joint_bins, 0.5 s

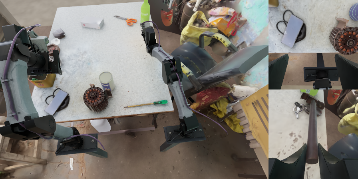R joints 13 160 138 8 16 -15, 730 -201 91, 97 -7 -23, 1 -95 33, 20. L joints 10 84 111 -86 4 11, 275 351 322, 50 1 -86, -2 -100 -3, 87. Camera -158 -12 861, 48 -3 -87, -9 -100 -2

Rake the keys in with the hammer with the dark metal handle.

129 113 105 131 130 133 0 128 128 128 128 128 128 255
